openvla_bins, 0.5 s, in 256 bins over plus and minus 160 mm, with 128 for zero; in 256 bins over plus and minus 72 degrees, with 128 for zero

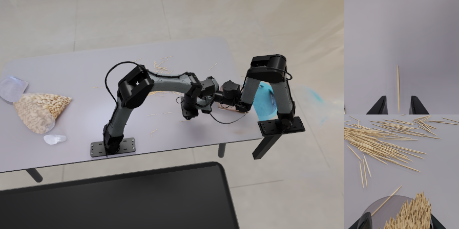R 135 -119 1233, -84 -29 47, 50 -74 44, 37. L 76 8 1152, -1 54 84, 13 84 -53, 18. Camera 1037, 0 -51 -86

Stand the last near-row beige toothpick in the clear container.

128 128 128 128 128 128 74 127 138 144 128 128 128 51
